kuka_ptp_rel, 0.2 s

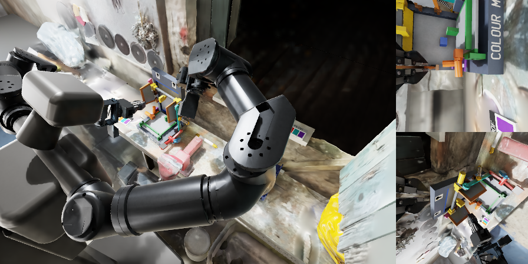R joints 61 -135 -77 -102 34 -45 16, 456 -8 337, 27 69 -68, -63 66 42, 7. L joints -77 77 -121 -143 -107 15 -68, 403 217 135, 92 -1 -39, 1 100 -1, 5. Camera 12 -461 824, 48 41 -77, 65 -76 0

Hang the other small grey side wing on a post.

R: GRIP(6.2)
L: PTP_REL {A1 0.28, A2 -0.23, A3 -0.14, A4 0.23, A5 -0.30, A6 0.28, A7 -0.08}
L: GRIP(0.0)
